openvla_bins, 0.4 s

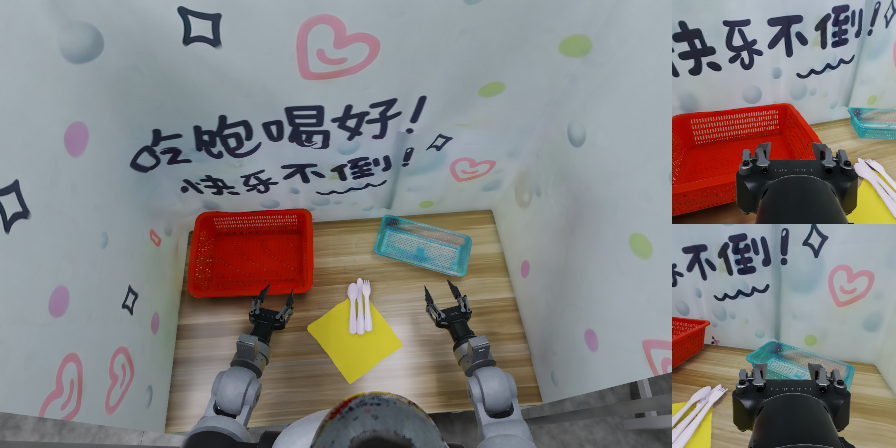R 267 163 1149, -23 -68 70, 97 -24 8, 61. L -147 171 1149, 22 -64 74, 97 20 -12, 62. Camera 1257, 0 -46 -89

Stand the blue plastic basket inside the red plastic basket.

122 114 148 123 122 74 113 131 146 131 108 125 136 61
